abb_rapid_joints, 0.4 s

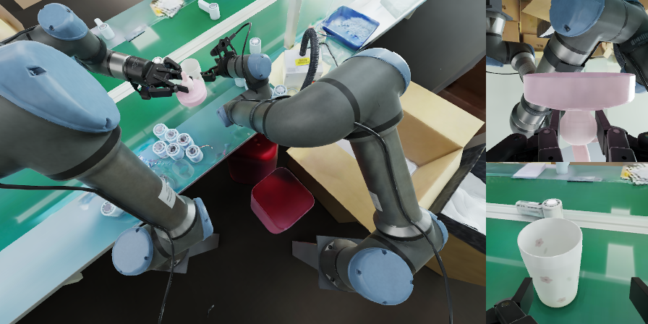R joints -49 -142 -82 15 106 -7, 716 229 130, 47 76 -46, 84 -54 -3, 87. L joints -57 -108 -92 -146 44 -11, 470 217 304, -17 -97 -16, 99 -17 0, 34. Camera 67 -17 751, 34 10 -93, 8 -99 -7
T_ROB_R: MoveAbsJ [-49.4,-141.6,-81.6,15.0,105.9,-7.4], vmax, fine, tool0;
T_ROB_R: g_MoveTo 87.4;
T_ROB_L: MoveAbsJ [-57.3,-108.4,-91.6,-146.5,43.6,-11.0], vmax, fine, tool0;
T_ROB_L: g_MoveTo 34.3;

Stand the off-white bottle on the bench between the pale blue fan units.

T_ROB_R: MoveAbsJ [-47.8,-147.4,-79.5,20.8,107.2,-9.1], vmax, fine, tool0;
T_ROB_L: g_MoveTo 0.0;
